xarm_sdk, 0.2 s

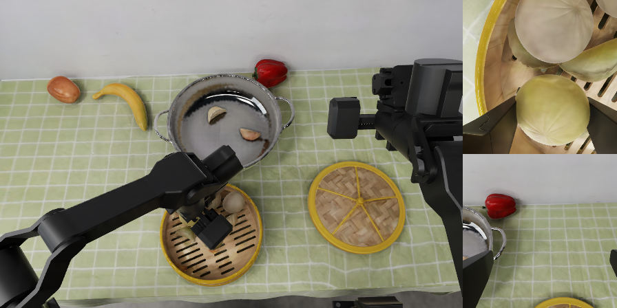R 354 -296 289, 76 0 -65, 0 -100 0, 86. L 231 40 65, 7 7 -100, -72 -69 -10, 46. Camera 26 -47 806, 42 0 -91, -2 -100 -1
right.set_servo_cartesian([353.6, -295.6, 288.6, 179.6, -49.6, 0.3])
right.set_gripper_position(850)
left.set_servo_cartesian([230.7, 39.8, 64.8, -174.5, 0.1, -46.3])
left.set_gripper_position(457)

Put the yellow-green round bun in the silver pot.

right.set_servo_cartesian([353.6, -295.6, 288.6, 179.6, -49.6, 0.5])
left.set_servo_cartesian([228.2, 36.8, 101.1, -174.5, 0.2, -46.1])
left.set_gripper_position(454)
